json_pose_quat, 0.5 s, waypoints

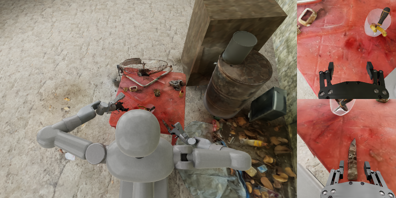R 302 -227 54, 68 54 -50, 63 -78 0, 41. L 436 175 177, 47 -47 -74, -71 -71 0, 69. Camera -140 -50 1324, 49 2 -87, 3 -100 0
{"right": {"position": [0.302, -0.227, 0.054], "rotation": [0.166, -0.815, -0.289, -0.474], "gripper": 0.041}, "left": {"position": [0.436, 0.175, 0.177], "rotation": [0.136, 0.862, -0.359, 0.330], "gripper": 0.069}}

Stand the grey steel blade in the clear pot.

{"right": {"position": [0.305, -0.224, 0.013], "rotation": [0.164, -0.815, -0.290, -0.474], "gripper": 0.042}}
